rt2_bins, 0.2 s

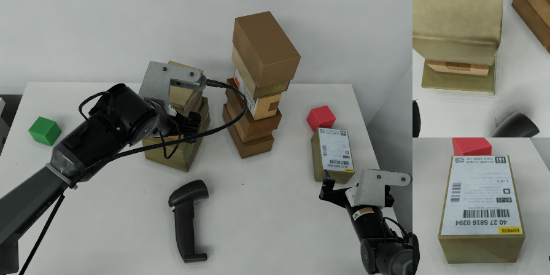R 323 -351 95, 88 -9 -47, -11 -99 -1, 93. L 368 47 245, 53 -15 -83, -25 -97 1, 93. Camera -19 -9 779, 55 -3 -83, -1 -100 3

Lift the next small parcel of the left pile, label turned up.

0 128 128 128 128 128 128 0 142 132 132 131 124 122 0
